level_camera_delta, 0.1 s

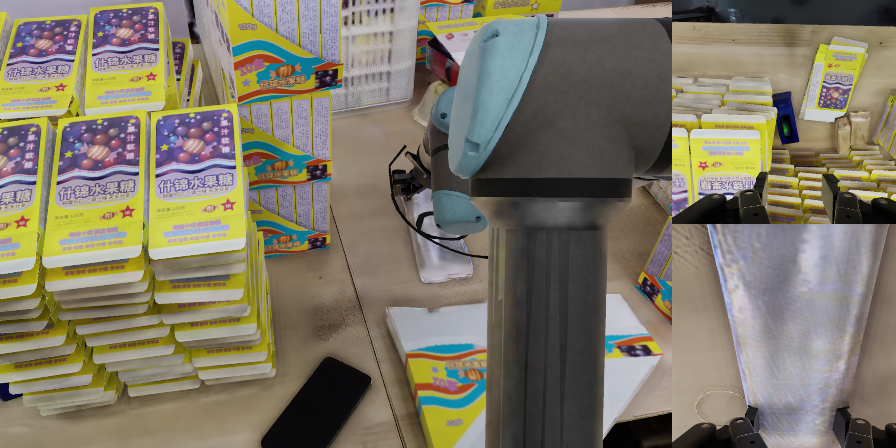R 162 737 880, -3 88 47, -100 0 -7, 60. L -424 334 372, -10 88 46, -98 0 -20, 48. Camera 752, 0 68 74, 100 0 0

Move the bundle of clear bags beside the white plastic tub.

R500496500500500500460 L543561469492501498460
